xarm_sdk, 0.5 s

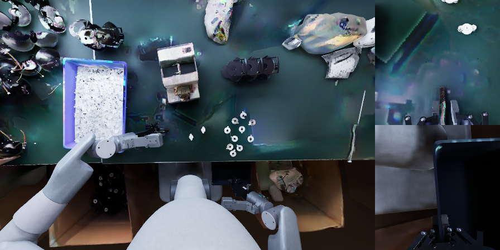R -30 -193 -58, 10 42 -90, 99 0 11, 3. L 232 125 21, 9 -63 -78, -99 -15 1, 15. Camera 329 2 734, -9 1 -100, -2 -100 -1
right.set_servo_cartesian([-29.8, -193.1, -57.9, 173.3, -25.0, 92.8])
right.set_gripper_position(33)
left.set_servo_cartesian([232.4, 125.0, 21.0, 179.4, -39.2, -81.3])
left.set_gripper_position(185)

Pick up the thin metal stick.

right.set_servo_cartesian([-29.9, -193.0, -57.9, 173.3, -25.0, 92.8])
right.set_gripper_position(0)
left.set_servo_cartesian([234.7, 124.5, 17.5, 179.8, -39.5, -81.7])
left.set_gripper_position(188)
